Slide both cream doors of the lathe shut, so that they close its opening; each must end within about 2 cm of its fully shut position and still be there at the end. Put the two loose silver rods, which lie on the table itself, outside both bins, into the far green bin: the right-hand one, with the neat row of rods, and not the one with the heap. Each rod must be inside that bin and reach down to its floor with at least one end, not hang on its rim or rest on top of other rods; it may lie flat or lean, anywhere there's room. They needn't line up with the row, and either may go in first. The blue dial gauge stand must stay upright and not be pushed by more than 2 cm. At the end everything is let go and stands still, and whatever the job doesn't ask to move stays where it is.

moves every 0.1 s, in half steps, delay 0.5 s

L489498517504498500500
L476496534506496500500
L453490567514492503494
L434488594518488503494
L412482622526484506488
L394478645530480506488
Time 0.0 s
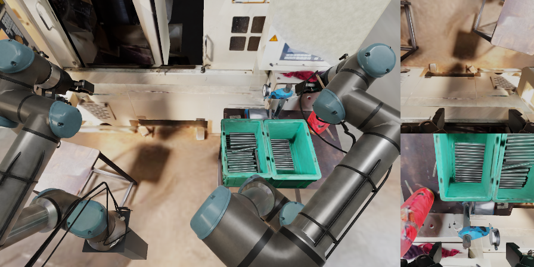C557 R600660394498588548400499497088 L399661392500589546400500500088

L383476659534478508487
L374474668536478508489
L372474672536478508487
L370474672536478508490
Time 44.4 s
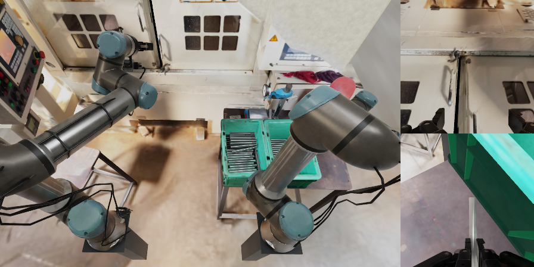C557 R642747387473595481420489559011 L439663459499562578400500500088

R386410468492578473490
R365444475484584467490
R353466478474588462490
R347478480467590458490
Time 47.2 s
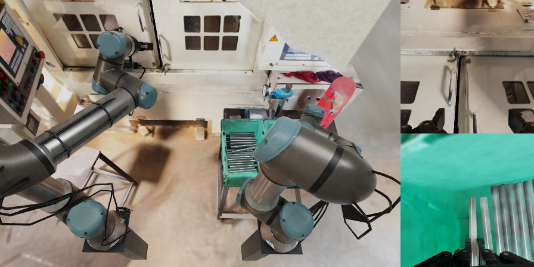C557 R606753357490590457510544589011 L439663459499562578400500500088

R498500500500500500513
R499478508
R499458518
R500424536
R499396550
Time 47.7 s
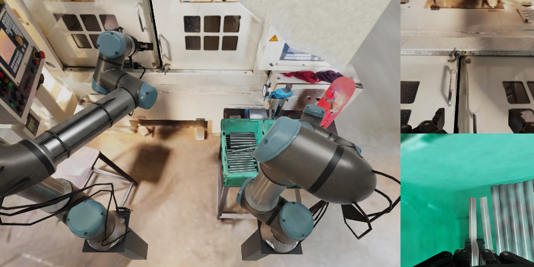C557 R606753357490590457510544590015 L439663459499562578400500500088

R498368562
R497346572
R497332576500500500510
R497322578500500500510
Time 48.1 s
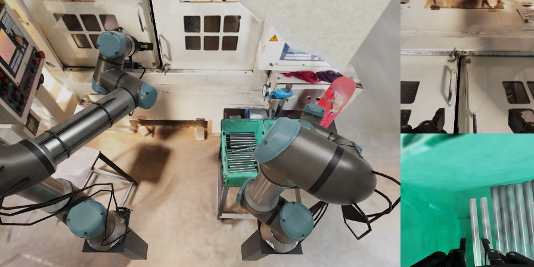C557 R606751358490590457510544589024 L439663459499562578400500500088

R497316572500500500535
R498314566500500500535
R496328556500500500540
R497342548500500500540
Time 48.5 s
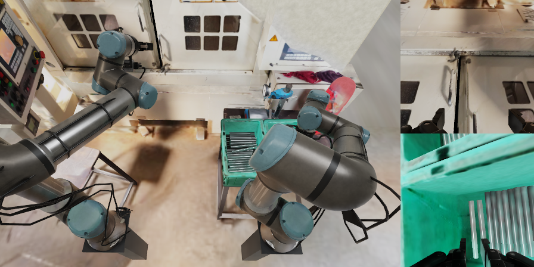C557 R606737365490590457510544589024 L439663459499562578400500500088

R497372538500500500539
R498398530500500500529
R499432520500500500517
R497458512500500500514
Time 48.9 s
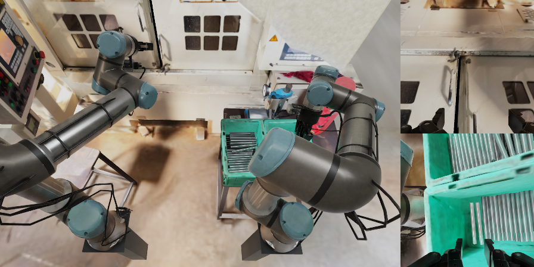C557 R606715374490590457510544589042 L439663459499562578400500500088

R497478508
R498490504
R498496502
hold
